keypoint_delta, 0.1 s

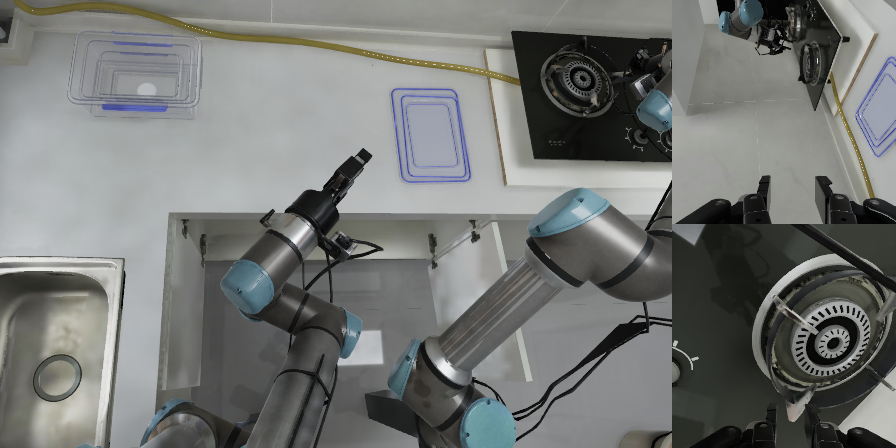R 877 913 711, 20 87 44, -60 -25 76, 26. L 142 752 360, 60 17 78, -15 98 -10, 40. Camera 1151, 13 94 31, 99 -13 0

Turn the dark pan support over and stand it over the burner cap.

R500502500502501496497499503 L500500500501496500500505499
